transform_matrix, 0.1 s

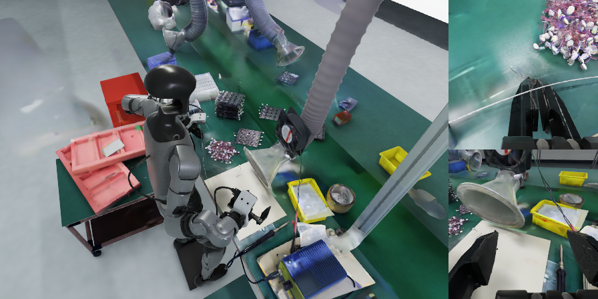R 171 -279 162, 89 39 -25, 39 -92 -3, 80. L 167 196 15, 53 -26 -81, -45 -89 0, 6. Camera -109 -632 892, 28 60 -74, 90 -43 0
right matrix: 0.242 0.395 0.886 0.171 0.072 -0.918 0.389 -0.279 0.968 -0.031 -0.251 0.162; gripper: 0.080
left matrix: 0.722 -0.449 0.526 0.167 -0.363 -0.893 -0.265 0.196 0.589 0.000 -0.808 0.015; gripper: 0.006

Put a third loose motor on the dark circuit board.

right matrix: 0.241 0.395 0.886 0.171 0.072 -0.918 0.390 -0.278 0.968 -0.030 -0.250 0.163
left matrix: 0.698 -0.461 0.548 0.216 -0.366 -0.888 -0.280 0.181 0.615 -0.005 -0.788 0.040; gripper: 0.000
